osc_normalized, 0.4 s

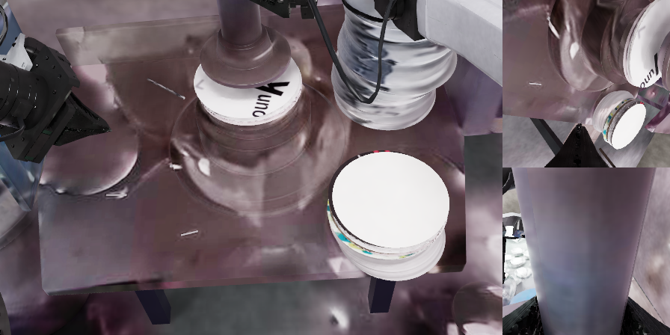R 445 87 304, 9 99 -9, 100 -9 1, 46. L 308 237 206, 36 -48 -80, 49 -63 60, 0. Camera -118 1 705, 59 10 -80, 6 -99 -8

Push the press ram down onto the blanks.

[-0.001, -0.001, -0.094, 0.005, -0.013, -0.004, 1.00, 0.000, 0.000, 0.000, 0.000, 0.000, 0.000, 1.00]
